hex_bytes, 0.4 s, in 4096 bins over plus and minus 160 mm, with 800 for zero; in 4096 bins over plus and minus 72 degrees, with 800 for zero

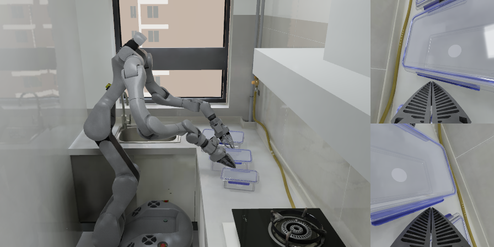R 291 906 1742, 74 66 12, 65 -67 -35, 0. L 317 901 1971, 55 78 -31, -82 57 -4, 0. Base. Camera 978, 0 34 94, 100 0 0

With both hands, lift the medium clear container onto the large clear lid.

84F6F499A8037FC800FF785E8BC9B77FD805801FFF800800800
